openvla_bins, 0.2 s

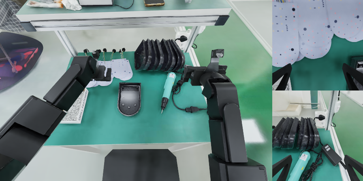R 258 -98 505, 1 -61 80, 100 -1 -2, 99. L -185 -60 634, 10 27 96, 99 1 -11, 98. Base. Camera 581, -1 -50 -87

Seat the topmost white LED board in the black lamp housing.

128 128 128 128 128 128 253 96 114 139 120 125 138 255 128 128 128
